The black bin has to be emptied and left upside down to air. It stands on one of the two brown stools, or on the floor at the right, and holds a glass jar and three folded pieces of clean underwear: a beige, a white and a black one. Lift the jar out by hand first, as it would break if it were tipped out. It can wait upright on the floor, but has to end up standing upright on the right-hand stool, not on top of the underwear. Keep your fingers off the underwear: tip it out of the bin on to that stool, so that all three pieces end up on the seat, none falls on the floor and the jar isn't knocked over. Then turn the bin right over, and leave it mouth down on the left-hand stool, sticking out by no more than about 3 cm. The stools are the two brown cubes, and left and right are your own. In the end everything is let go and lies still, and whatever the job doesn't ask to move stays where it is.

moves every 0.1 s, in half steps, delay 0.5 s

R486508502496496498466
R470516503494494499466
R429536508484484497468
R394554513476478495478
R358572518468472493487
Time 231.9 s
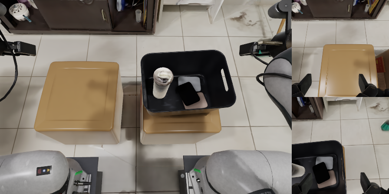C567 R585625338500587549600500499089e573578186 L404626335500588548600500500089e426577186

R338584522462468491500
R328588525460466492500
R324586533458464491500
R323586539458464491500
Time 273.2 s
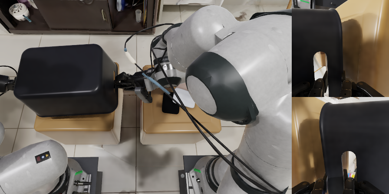C567 R462698343408539501461408505029e539566289 L380703340589545504455589500027e383579300

R503546488512490494490 L508498511502500492490
R504542487512490497490 L510494512502500492490
R505540485512492497490 L510490512502500492490
R505534485512492497490 L510484512502498492490
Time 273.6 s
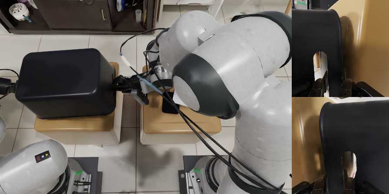C567 R459705344409540500460409506029e535571292 L377711340589545501455589499027e380585304

R506530483512490497490 L512480512502498492490
R505526485512490497490 L512478512502498492490
R506524483512490497490 L512476512502498492490
R506524483512490497490 L512476512502498492490
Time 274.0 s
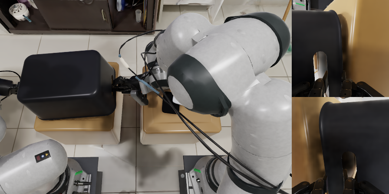C567 R459708344409541500459409506029e533573294 L377714339589545500455589499027e379588305

R506524483512490497490 L513476511502498492490
R506524483510490498490 L513478511500498491490
R505520485510492498490 L511478505500498491490
R502512487507492499490 L510482503499500493490
R499502493504494500490 L507488499
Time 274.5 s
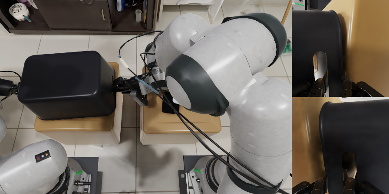C567 R458709344409541501459409506029e532574294 L376715340589546500454589499027e379589306

R495494496 L505494498
R495490497 L505496498
R495490497 L505498498
R494490499 L505500498
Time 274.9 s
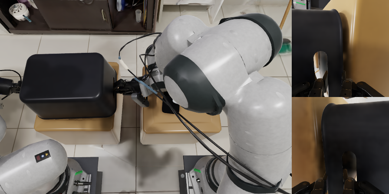C567 R460713343410543500457410501029e532575295 L377713341590544501456590500028e379589306

R494490499 L505500498
R494490499 L504500500
R494490499 L504500500
R494490499 L503502499
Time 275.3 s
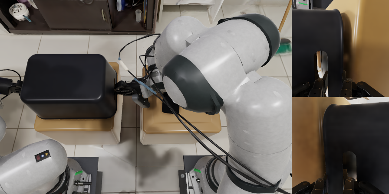C567 R460714342410543499457410499029e531576295 L377712341591542502458591501028e379589306

R494490499 L503502499
R494490499 L503502499
R494490499 L503502499
R494490499499500502514 L504502497497500501514
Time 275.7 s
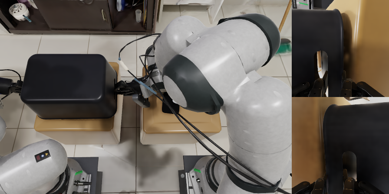C567 R460714342410543499457410499029e531576295 L377712341591542502458591500028e379589305

R494490499499500502509 L504502497497500501510
R494492499499500502509 L504504497497500501510
R496494500 L499506497
L495508496
R505502503 L494508495
R505504503 L494508495
R505504503 L494508495
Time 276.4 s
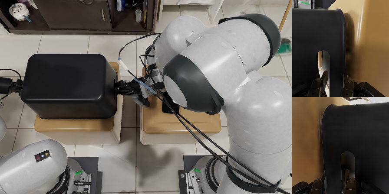C567 R459713342410543498457410499037e531575295 L378711342591541501459591498036e379589305

R505504503 L494508495
R505504503 L494508495
R505504503 L493508497
R523502502 L479504498
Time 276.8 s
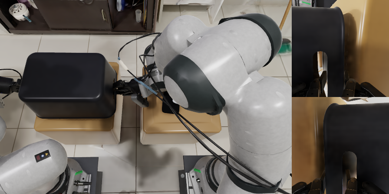C567 R459712342409542498458409498038e532575295 L379711342591541501459591498038e379589306

R539502503 L464500500
R564496500 L440492500
R581486497 L419486503
R589458496 L409464505
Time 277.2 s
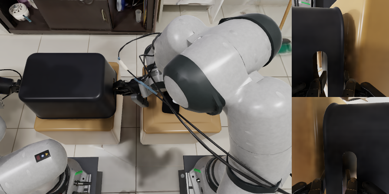C567 R459712342409542498458409499038e532575295 L378712341591541501459591498038e379589305

R587432495 L407442504501500494500
R571412490 L424426505499502493500
R555400487 L440418504496502494500
R533422483 L465440508495502496500
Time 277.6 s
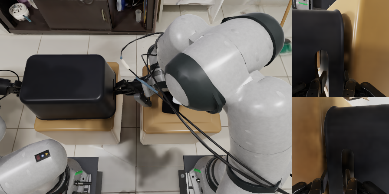C567 R464713343410543498457410500038e533574295 L374712340590544501456590499038e378589305

R519452483 L481462507495502496500
R512484484 L493484505495500496500
R511506486 L496496503494500495500
R512516490499500493500 L496500503494500495500
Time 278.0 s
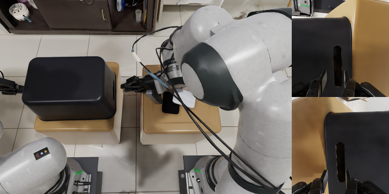C567 R475705345409542499458409500038e540569294 L362703340590544503456590501038e375588302

R510514494 L496500503494500495500
R504508497 L495502502
L492506503
L495508502
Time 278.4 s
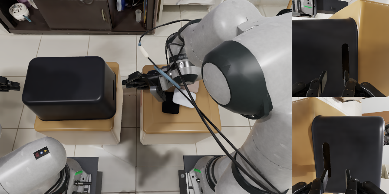C567 R477696344408540499460408499038e546563289 L359697341590544502456590501038e374586300

L496506503
R497498501 L499504502
hold
hold
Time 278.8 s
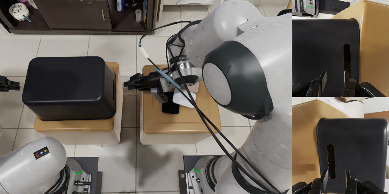C567 R479698342409542499458409500038e546563288 L360696341590543502457590499038e374587300

hold
hold
hold
hold
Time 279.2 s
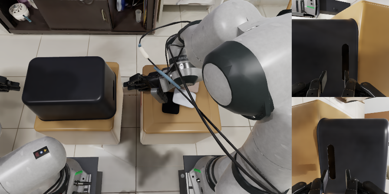C567 R478698342410543499457410500038e546563288 L359697341591542501458591499038e373588301

hold
hold
hold
hold
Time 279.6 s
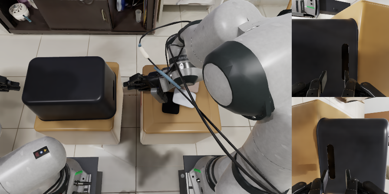C567 R478697342409543499457409500038e546563288 L359697341591542501458591499038e373589301

hold
hold
hold
hold
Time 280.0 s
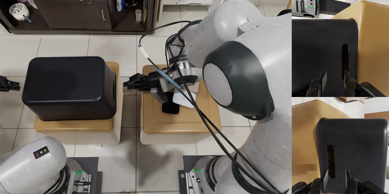C567 R478697342409543499457409500038e546563288 L359697341591542501458591499038e373589301

hold
hold
hold
hold
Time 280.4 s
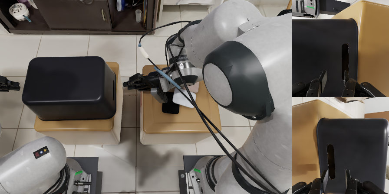C567 R478697342409543499457409500038e546563288 L359697341591542501458591499038e373589301

done
